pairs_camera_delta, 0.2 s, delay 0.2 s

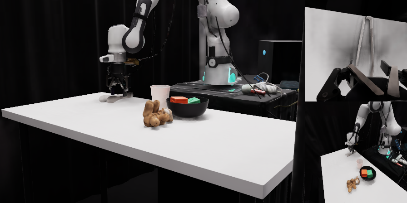R -171 -32 1722, 1 98 19, 83 10 -55, 74. Camera 325, -1 -98 -19

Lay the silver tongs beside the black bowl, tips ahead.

position x=-5 y=+11 z=+3 rotation rx=+0.1 ry=-0.2 rz=+0.0 grip=-4
